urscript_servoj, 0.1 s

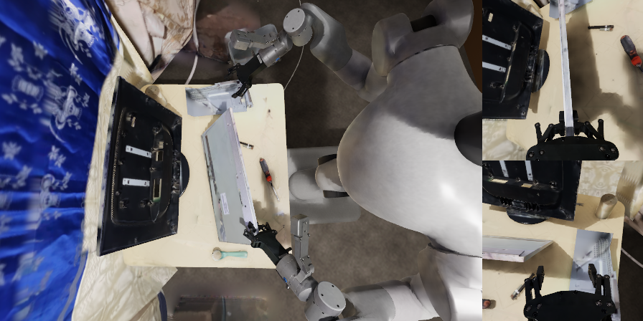R joints -25 12 37 -132 -5 52 57, 360 -330 232, 77 25 -59, 29 -96 -3, 70. L joints 25 26 -11 -133 24 4 -68, 323 146 212, 50 -62 -61, -82 -12 -55, 12. Camera 355 61 839, -1 -20 -98, -100 7 0
servoj([-0.4404, 0.2031, 0.6414, -2.3026, -0.0802, 0.9109, 0.9957]) # right
rq_move(0) # right
servoj([0.4280, 0.4614, -0.1905, -2.3278, 0.4184, 0.0625, -1.1898]) # left
rq_move(212) # left

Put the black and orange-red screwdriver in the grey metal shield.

servoj([0.2368, 0.6227, -0.1145, -2.2511, 0.2839, 0.2447, -1.2251]) # left
rq_move(255) # left
